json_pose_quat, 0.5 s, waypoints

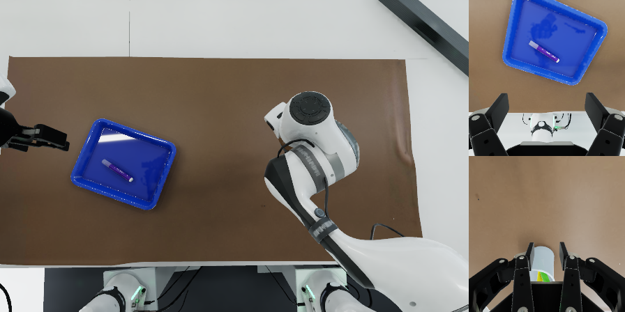R 530 -217 156, -10 -14 -98, 99 -10 -9, 40. L 516 382 364, -14 -1 -99, 0 -100 1, 87. Camera 442 -23 870, 10 -3 -99, -1 -100 3
{"right": {"position": [0.530, -0.217, 0.156], "rotation": [0.017, 0.738, 0.670, -0.086], "gripper": 0.040}, "left": {"position": [0.516, 0.382, 0.364], "rotation": [0.003, 0.997, -0.002, -0.071], "gripper": 0.087}}

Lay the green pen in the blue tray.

{"right": {"position": [0.546, -0.371, 0.168], "rotation": [-0.148, 0.643, 0.725, -0.197]}}
